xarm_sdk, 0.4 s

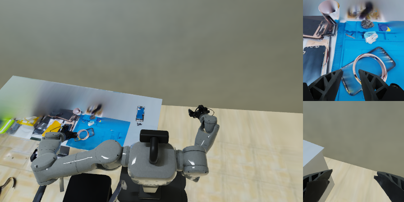R 465 -314 202, 80 19 -57, 26 -96 5, 79. L 251 627 83, 56 -5 -83, -10 -99 -1, 28. Camera -191 7 1265, 55 2 -83, 6 -100 2
right.set_servo_cartesian([465.0, -313.6, 201.6, 175.3, -55.5, 19.0])
right.set_gripper_position(850)
left.set_servo_cartesian([251.1, 627.5, 82.6, -179.4, -34.2, -6.2])
left.set_gripper_position(303)

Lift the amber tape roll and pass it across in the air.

left.set_servo_cartesian([251.8, 622.4, 81.7, -179.8, -34.9, -5.9])
left.set_gripper_position(290)
